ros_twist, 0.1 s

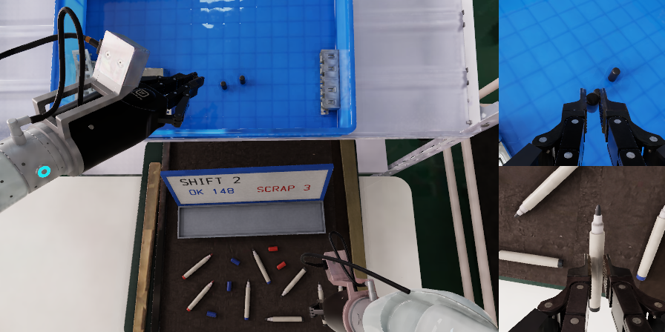R 310 -116 107, -10 11 -99, 15 -98 -12, 9. L 699 147 408, 68 -46 -57, -53 -85 5, 10. Camera 452 25 871, 22 6 -97, 5 -100 -5

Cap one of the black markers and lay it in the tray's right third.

right_twist: {linear: {x: -0.003, y: 0.016, z: 0.053}, angular: {x: 0.20, y: 0.02, z: 0.26}}
right_gripper: {position: 0.000}
left_twist: {linear: {x: -0.100, y: -0.044, z: 0.005}, angular: {x: -0.21, y: 0.09, z: -0.09}}
left_gripper: {position: 0.000}
